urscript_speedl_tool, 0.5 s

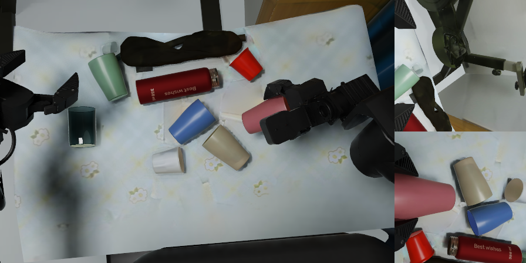R 172 889 181, -24 97 9, -40 -18 90, 67. L -280 786 260, 31 63 71, 92 0 -40, 108. Camera 1009, 0 99 15, 100 0 0

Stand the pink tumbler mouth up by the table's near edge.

speedl(in_tool([0.023, -0.053, -0.030, 0.06, -0.26, -0.19]), a=5) # right
rq_move(106) # right
speedl(in_tool([-0.010, 0.143, 0.018, -0.34, -0.12, 0.28]), a=5) # left
rq_move(0) # left
